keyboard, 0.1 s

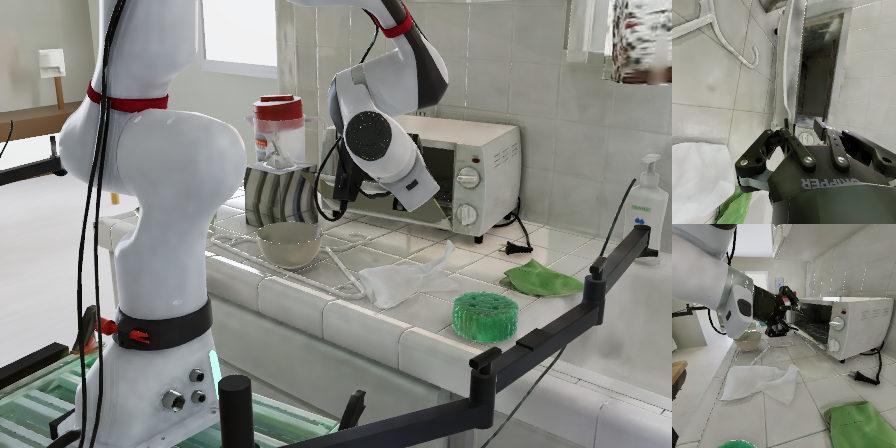R 145 380 1363, 29 44 85, 17 -90 41, 50. Camera 529, 0 32 95, 100 1 0

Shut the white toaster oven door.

> d7 r10 w12 i2 l1 x1
